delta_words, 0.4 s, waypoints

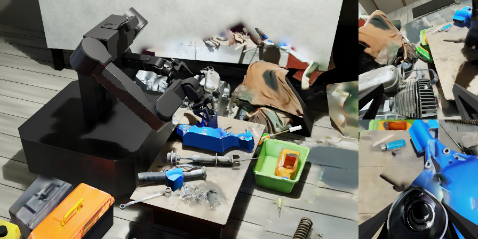R 143 1100 1637, 53 81 -24, -38 -2 -92, 67. L 37 1065 1906, 87 40 -28, -41 31 -86, 99. Camera 1215, 0 56 83, 100 0 0

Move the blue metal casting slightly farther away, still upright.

R right 8 down 7 cw 2 tipright 2 close 41 L right 0 open 1
